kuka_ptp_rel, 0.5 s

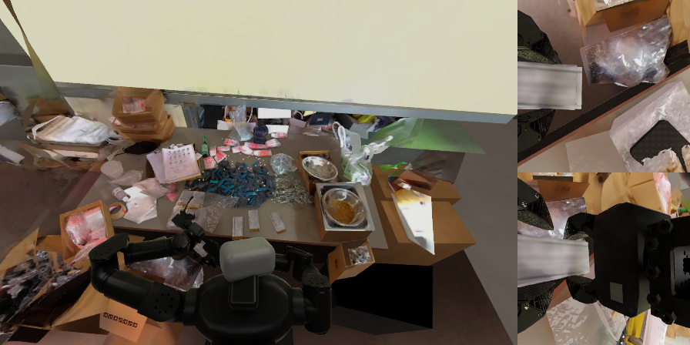R joints -40 -10 78 -116 -62 42 -48, 312 260 123, 51 69 -52, 80 -60 0, 73. L joints -97 73 -119 -143 154 -42 80, 339 291 110, 14 20 -97, 83 -56 0, 57. Camera -102 -27 1261, 64 -2 -77, 0 -100 2

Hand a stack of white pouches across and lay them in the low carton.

R: PTP_REL {A1 -0.61, A2 -0.23, A3 -2.97, A4 -4.99, A5 -5.30, A6 4.25, A7 -4.73}
R: GRIP(73.4)
L: GRIP(44.3)
